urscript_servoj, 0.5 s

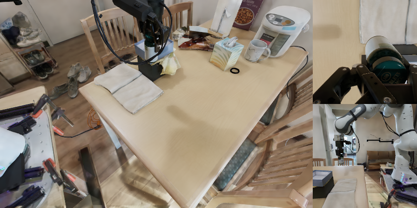R joints 7 13 -3 -114 4 129 -11, 598 43 273, 1 4 -100, -22 98 4, 51. Camera 347 -418 586, 31 53 -78, 87 -50 1
servoj([0.1144, 0.2262, -0.0607, -1.9969, 0.0673, 2.2439, -0.1846])
rq_move(108)

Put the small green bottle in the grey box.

servoj([0.2639, 0.5602, -0.0135, -1.4415, 0.0091, 2.0062, 0.0791])
rq_move(226)
